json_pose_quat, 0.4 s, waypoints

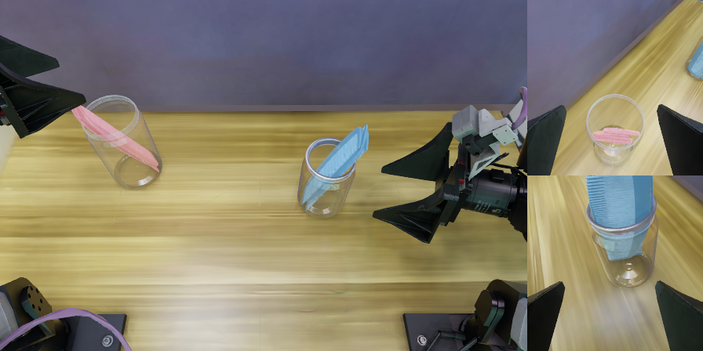R 191 -179 113, 33 94 -13, 93 -35 -14, 86. L 284 265 243, 61 -78 -14, -78 -62 4, 87. Camera -72 1 572, 53 0 -85, 0 -100 0
{"right": {"position": [0.191, -0.179, 0.113], "rotation": [0.419, -0.642, -0.390, -0.510], "gripper": 0.086}, "left": {"position": [0.284, 0.265, 0.243], "rotation": [0.298, 0.686, -0.315, 0.584], "gripper": 0.087}}

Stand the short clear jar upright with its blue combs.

{"right": {"position": [0.203, -0.183, 0.131], "rotation": [0.389, -0.615, -0.421, -0.541], "gripper": 0.087}, "left": {"position": [0.286, 0.270, 0.252], "rotation": [0.277, 0.687, -0.317, 0.593]}}
